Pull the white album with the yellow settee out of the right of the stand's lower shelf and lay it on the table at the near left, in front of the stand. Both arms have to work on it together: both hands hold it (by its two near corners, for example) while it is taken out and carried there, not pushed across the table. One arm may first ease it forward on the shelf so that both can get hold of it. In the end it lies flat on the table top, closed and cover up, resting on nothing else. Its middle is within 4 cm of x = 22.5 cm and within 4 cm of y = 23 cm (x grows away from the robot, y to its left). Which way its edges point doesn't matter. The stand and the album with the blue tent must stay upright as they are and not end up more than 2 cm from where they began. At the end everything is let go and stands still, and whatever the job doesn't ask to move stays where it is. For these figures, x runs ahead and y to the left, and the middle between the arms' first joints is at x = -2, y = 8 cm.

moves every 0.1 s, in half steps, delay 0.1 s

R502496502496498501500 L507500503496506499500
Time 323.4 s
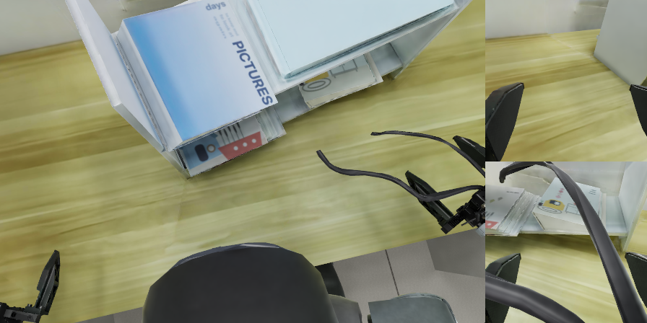C579 R567635279444528578582509556082e572633206 L434637248515527595599494486082e463644190

R502492502492498500500 L517498507492512499500
R505484505486496501500 L526498511488520500500
R505478505485496503500 L534496513486524501500e470468474
R505478507483494503500 L539496511486526499500e467462471
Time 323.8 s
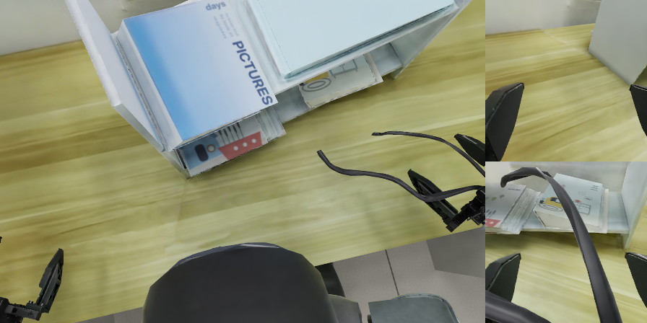C579 R568633280441534574580512558082e576631208 L436637249523534591597493478082e460642189

R505484505487498504500 L531496510490520498500
R507482505485498503494 L530494514494520499500
R507480505483498503494 L530498512490522500500
R508476510482496501500 L535498511487526502500e467468490
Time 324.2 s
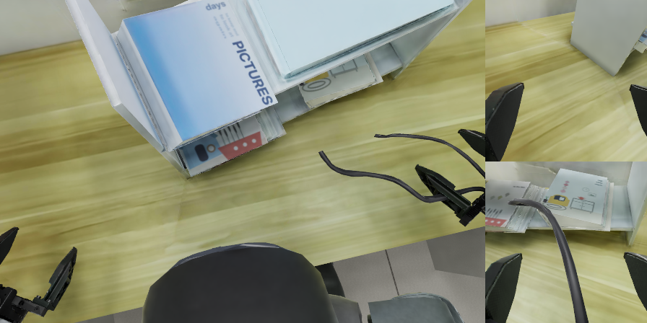C579 R568630281439541568579518559077e582626212 L441637251534540585594491467082e455637186

R507482507485498503500 L529500508490520500500e474468487
R507482507485500503500 L529500509494522501500
R506480509483498503500 L530498512495522503500
R506476511480496500500 L532500512493526505500
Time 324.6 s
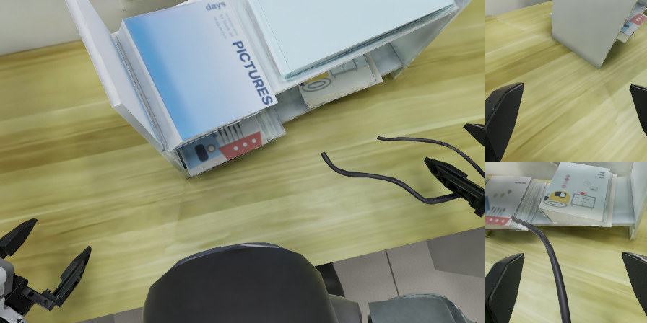C579 R569628282438548563578524558076e587621216 L446637252544546577589490455082e450633185

R506480509486498501500 L527500509493520503500
R506482509486500501494 L527502507493520503500e477476502
R506480511486500501494 L531504506493522503500e477474502
R506478513482498501500 L535502509495528505500
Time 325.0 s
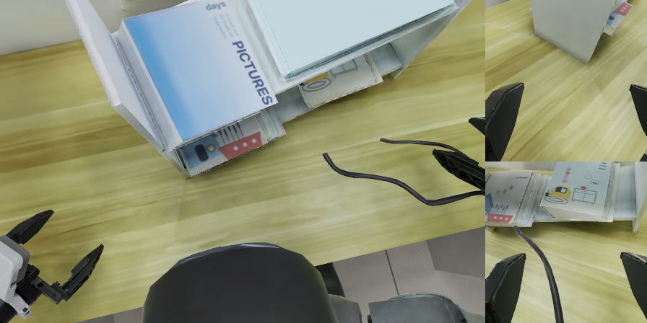C579 R570625284438555556577529557071e590614221 L451638253553551568582490444082e446630186

R504482511486500501500 L527500509498522502500
R504484513484500501500e508452520 L527502507500522502500
R503484515484500501500e506448522 L529504506500522502500
R505482519484498501500 L531506506499526504500
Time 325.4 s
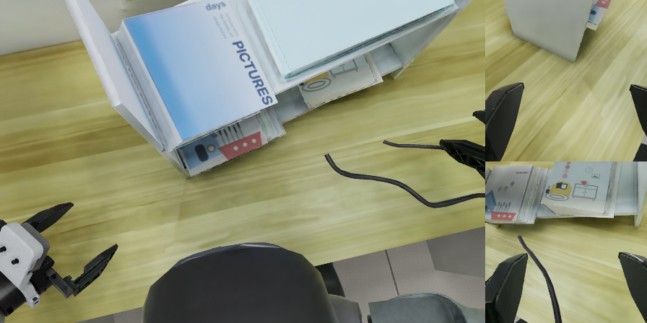C579 R571623286438562548577534554071e592606226 L456639255561552560574490434082e443627188

R505482519487500502500 L528506505499522506500e482480509
R503486519486500501492 L528506505501522504500e482480507
R502490521486502501492 L528506505503522505500
R504492523483504503495 L531504506504524501500
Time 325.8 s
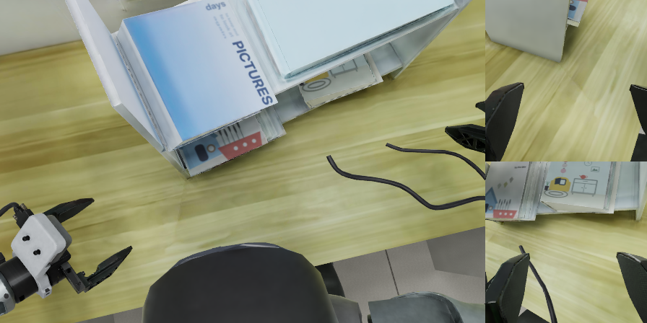C579 R571621289438567542577539551064e592598231 L462641255567555550564491424082e440625190

R502488523485504503500 L529504506504522503500
R500494522487504504494 L528506503504522503500
R500500522487506506494 L530508502506522503500
R496502524488506508500 L530508502505522505500
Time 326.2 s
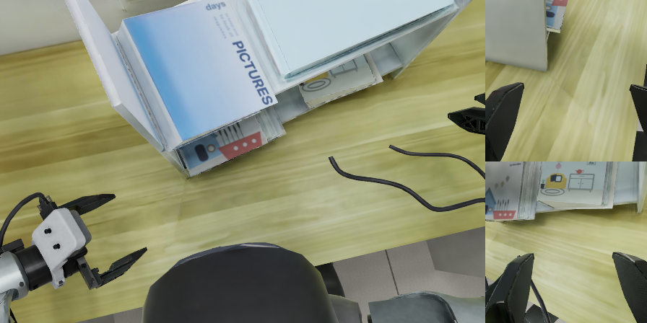C579 R571621292438570536577545545058e590593237 L467642256573554541553492416082e439625193

R497504526489508506500 L532508502505522505500
R498500520493508505500 L522504502506516503500
R499502518497508507500 L522506502506516501500
R497506514498510510500 L524506502508516501500e492492511
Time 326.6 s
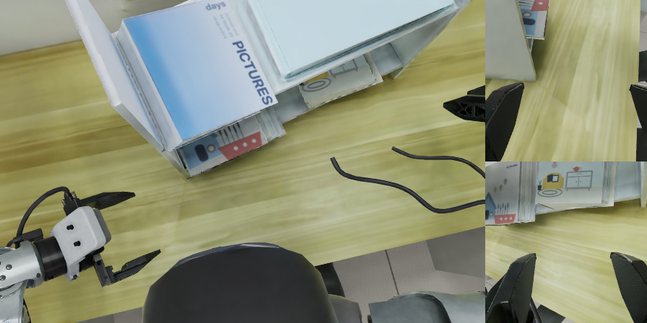C579 R571623294438571533578550539058e588589241 L472643255577553534544494410082e438625195

R495508517498510512500 L530506502508518501500e489492514
R493508517498508512500e490480512 L532506502508518501500
R495506517498508510500 L530506502508518501500
R493502517502508511492 L530506502508516501500
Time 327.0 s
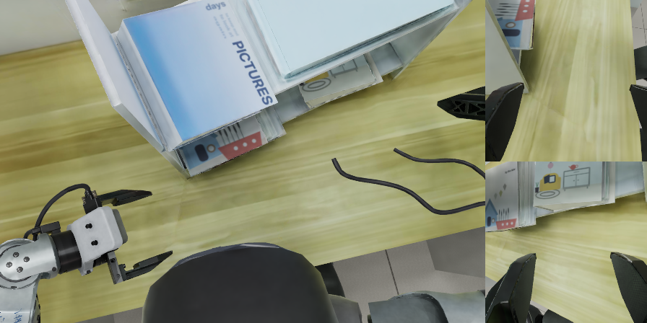C579 R571628295436570531577556531058e587587242 L477645256581552528534498406082e437625197

R492496521506508511492 L530506504510514502500
R495504513502510511500 L532506504510514502500
R497506514502510509500 L534506504510514502500
R497506514502508509500 L534506502510514502500
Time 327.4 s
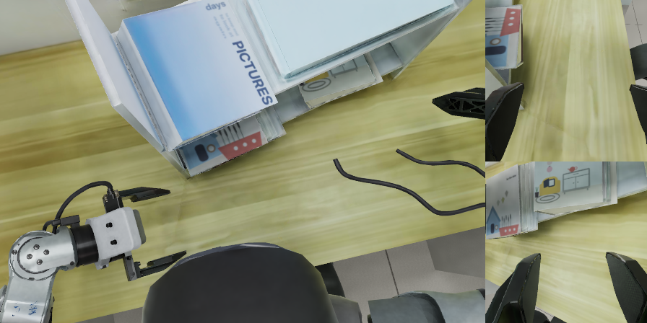C579 R569629297433566534575560529050e586586243 L483646256582551524526502404082e436626200

R498508512502508509500 L534506502510514502500
R498502512503508507500 L526504503508510501500
R500500512504508509500 L526504505508508501500
R498502512502506509500 L527504507508508501500
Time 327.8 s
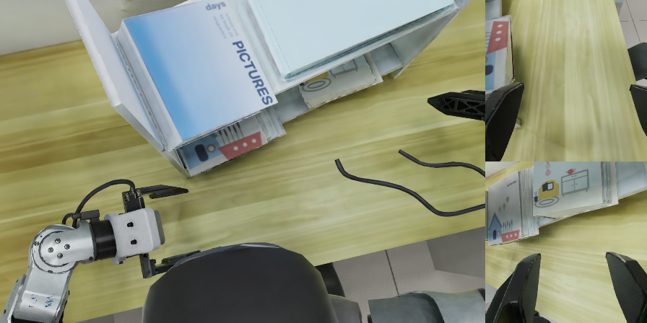C579 R569631297432564536573563526050e586586244 L487647256584551520521505402082e436628203

R498504512502506509500 L533504510510508502500e495502526
R497500516504506509500 L533506510510506502500e497502526
R499500514504508509500 L533506510509506504500
R499500516507508507500 L533504510510508502500
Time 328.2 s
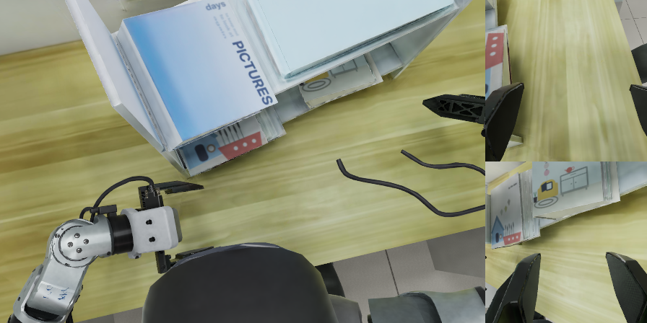C579 R568634297430562536571567522050e585585245 L493649258584551520517511402082e436629208

R499500514507508507500 L533506510507508503500
R497500516507506507500 L531508508508506501500
R494496519506506509495 L530506512509504504500
R489486528512504512495 L530504514511504504500
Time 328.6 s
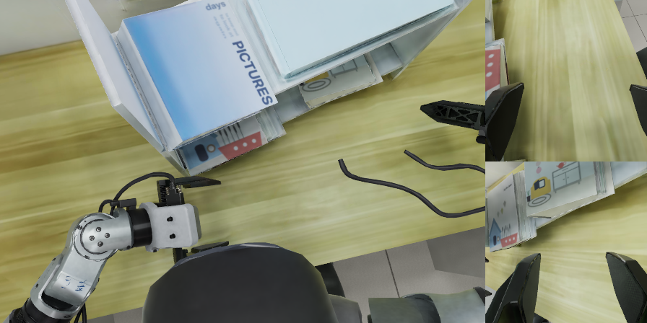C579 R570641294431564535571569514048e585587245 L499650260584550519513515402082e437632213

R479464547521502516500 L532502516511504506500
R473448558532502516500 L532502514511502506500
R489468539520506512500 L530502514511502506500
R494474533517506509500 L530502514511502506500
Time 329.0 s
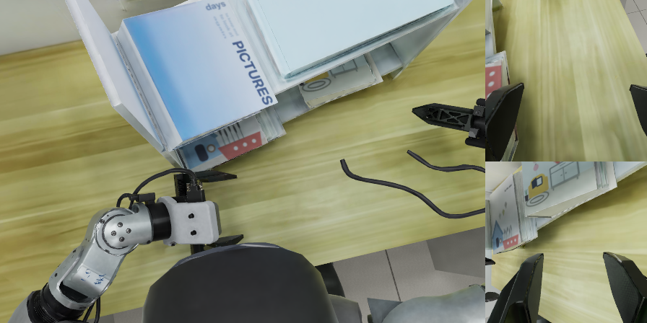C579 R567643295428559537566574513046e585590247 L504651262583552520511521403082e439634218

R493472537519506510500 L530502516511502504500
R501484527513508507500 L530500516511502504500
R504488523511510508500 L529500518511502506500
R501484527513508508500 L529498520513502507500
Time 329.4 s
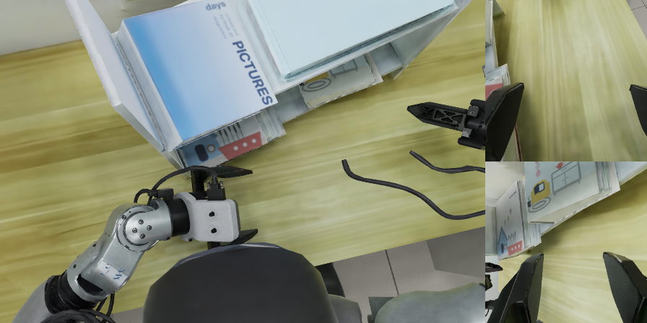C579 R565643298425553540562577513046e585592247 L510651265582552522509526404082e441636223

R504490523509508508500 L529498518515502507500
R506490523509510506500 L530500516515500507500
R509494518507510505500 L529498518517500507500
R507496518507510505500 L529496518517500507500
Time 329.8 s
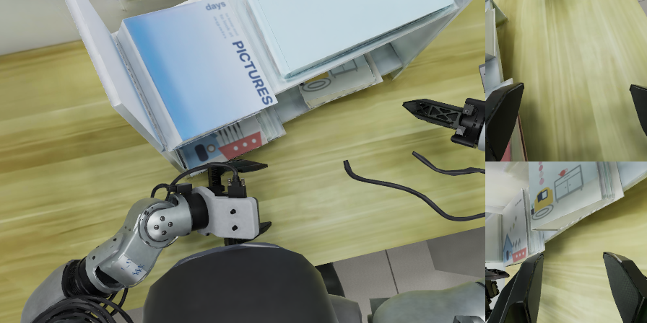C579 R564645299424549543558581511046e585596247 L515652267581554525507533406082e444638229

R506490522509508506500 L527496517515500507500
R507496520507510507500 L529496518517500507500
R507500520504512509500 L529496518519500508500
R507504518504512511500 L529496520523500508500
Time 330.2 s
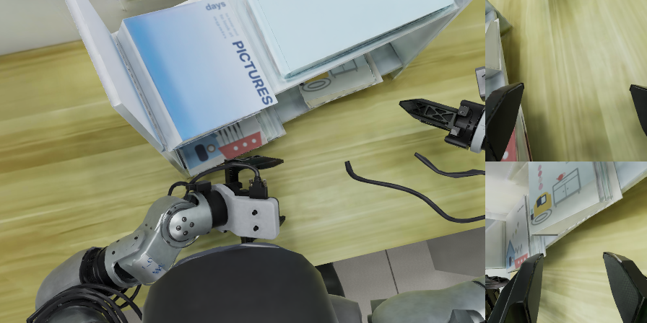C579 R563647300423544546554584510046e585599247 L520652269579554528505541409082e448639234

R507502518504512509500 L528494522523500506500
R509500518505510507500 L527494519521500506500
R508494512504510503500 L527494519525500507500
R510490510504508499500 L517496515519500506500
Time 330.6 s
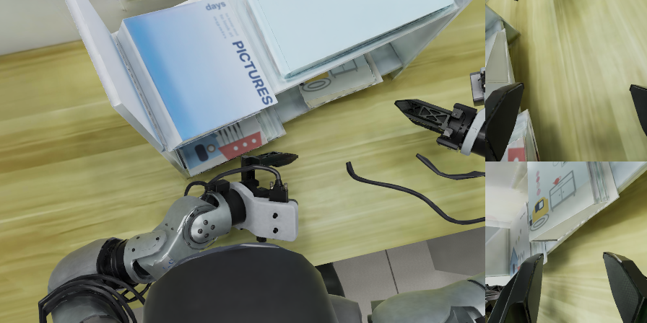C579 R564649301424541550551586507046e585602247 L525652271577554534502551414082e451639238

R502488511504504501500 L508494512512500502500
R497486514 L502492511506500501500
R502488511 L502488509506500499500
R505492507 L500488508506500499500
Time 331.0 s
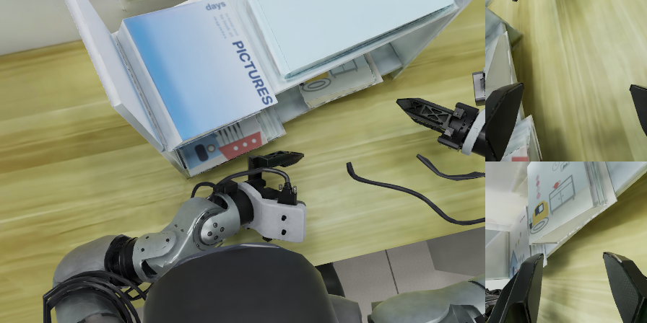C579 R563649301424540551550586507046e585602246 L526653272576555535501553415082e453639239

R505492507 L500488508506500499500
R504492509 L503488507506500499500
R504492509 L503488507506500499500
R505492507 L503488507506500499500
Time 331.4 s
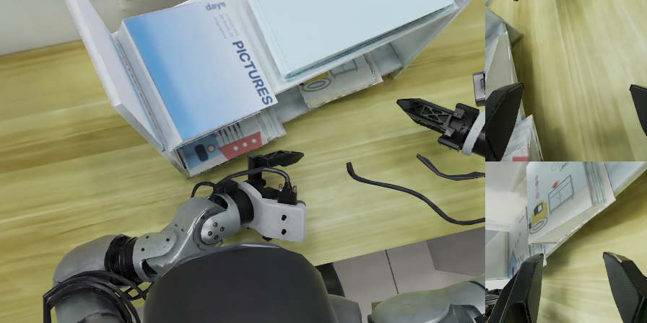C579 R563649301424541551551586507046e585602246 L526653272576555535501553415082e453639239

R504492509 L500488508506500499500
R504490509 L500486508506500499500
R504490509 L501488506
R504490509 L501488506
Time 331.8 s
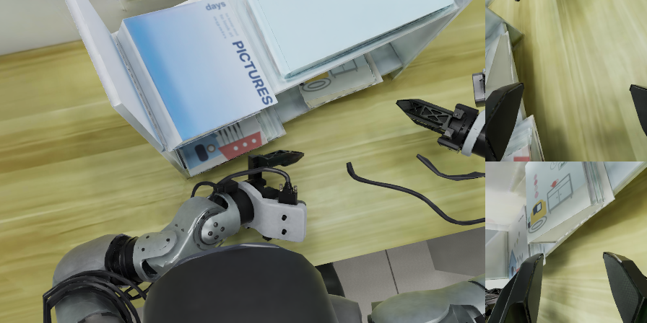C579 R563649301424541550551586507046e585602247 L526653272576555536501554416082e453639239

R504490509 L501490506
R504490509 L501490506
R504488511e500498500 L501488504
R502486511504500499500e500496502 L503490505
R498484512505498497500e499492504 L501490504
R496482511505496493500e499486508 L501490506
R496482511504492489500e499482508 L501490506
R499476514505492487500e498476510 L501490504
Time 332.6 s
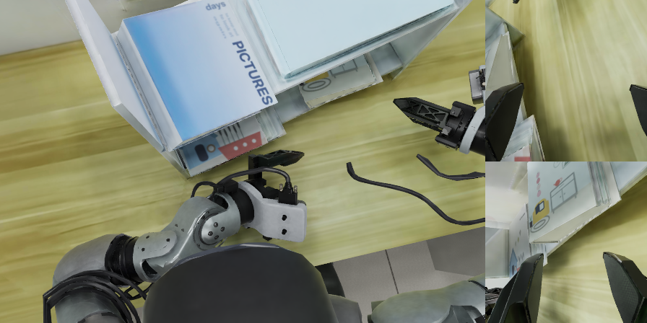C579 R561648301423541548551585509046e585601247 L526653272576555536501554416082e453639240

R503470515505490483500e496470511 L501490504
R511478506502492478500e499468506 L501490504
R513476505502492476500e499466504 L501490504
R518474503503494474500e500464500 L501490504
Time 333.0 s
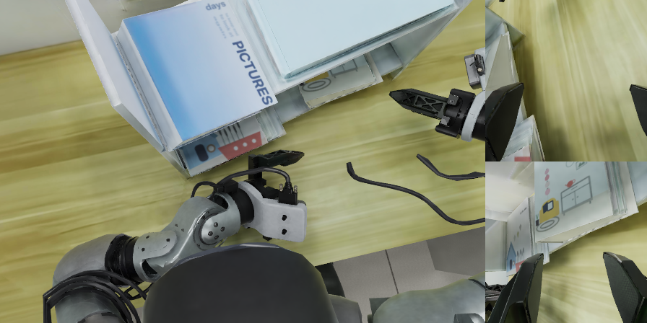C579 R560644303423548543558580516046e584597249 L526653272576555536501554416082e453639240

R522470504505494474500e498462498 L503490505
R530472502505498474500e501464492 L503490505
R537474499503502474500e502464488 L501490504
R543472496503504474500e503466482 L501492504
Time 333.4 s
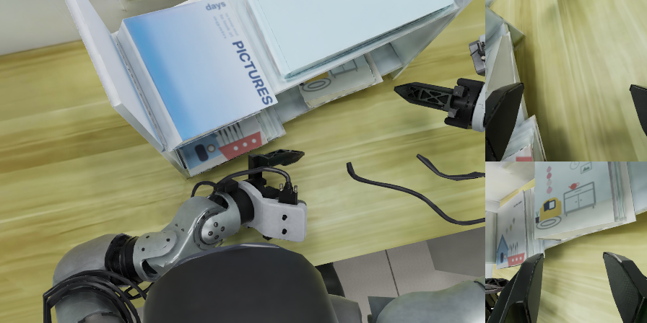C579 R562639304428556541568571521046e584591248 L526652272576554536501554416082e453639240

R546472492504506476500e504468478 L501492504
R553474490504510478500e507472473 L501492504
R549476489505512483500e508478471 L501492504
R549476489507512487500e510484469 L499494504
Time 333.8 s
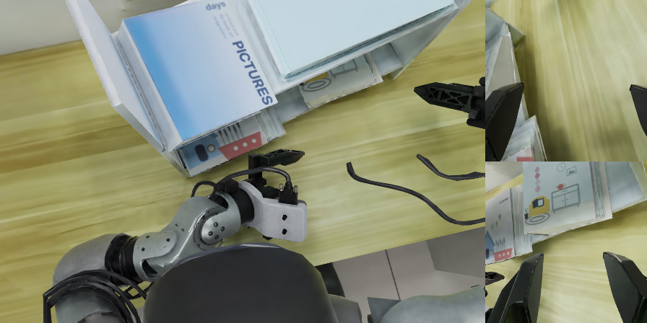C579 R569636302437564544576562520046e585587245 L526652272576554536501554416082e453639240

R545478488508514491500e513490466 L499494504
R543484486507514493500e515500464 L501494504
R543500478501518496500e517510463 L501494504
R538518472496516501500e516520466 L501494504
